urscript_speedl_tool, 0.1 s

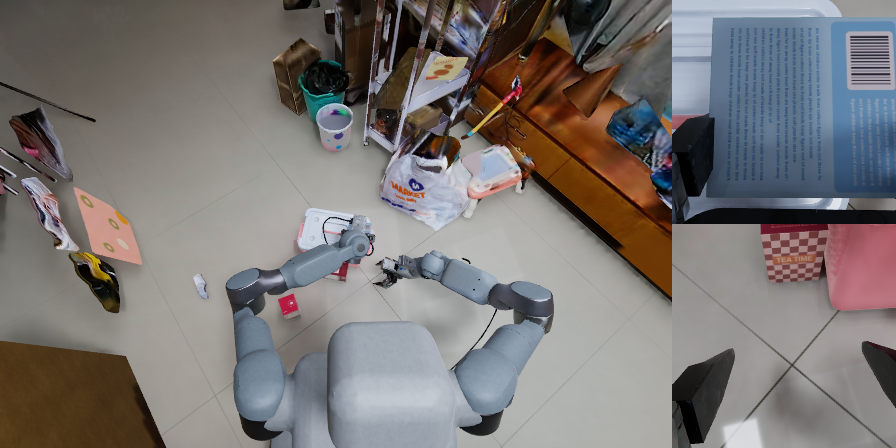R 145 1388 409, -63 77 12, 18 -1 98, 81. L 74 1267 540, 9 87 49, 98 0 -19, 85. Camera 1492, -1 91 42, 100 1 0

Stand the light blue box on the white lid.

speedl(in_tool([-0.004, -0.009, 0.005, 0.00, 0.00, 0.00]), a=5) # right
rq_move(49) # right
speedl(in_tool([0.002, -0.001, -0.005, -0.02, 0.02, 0.03]), a=5) # left
rq_move(0) # left
